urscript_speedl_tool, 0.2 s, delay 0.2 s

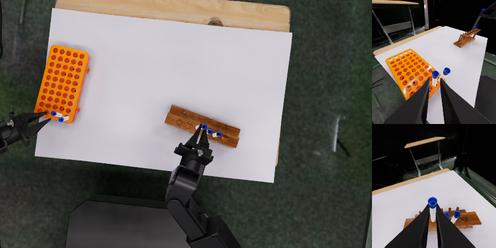R 45 1325 34, 31 37 88, 91 16 -39, 12. L -428 1389 71, 79 41 45, 52 -5 -85, 20. Camera 1507, 0 100 4, 100 0 0

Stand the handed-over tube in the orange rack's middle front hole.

speedl(in_tool([-0.026, -0.139, -0.036, 0.72, -0.12, -0.36]), a=5) # right
rq_move(240) # right
speedl(in_tool([0.096, 0.112, 0.082, -0.02, 0.04, 0.07]), a=5) # left
rq_move(183) # left
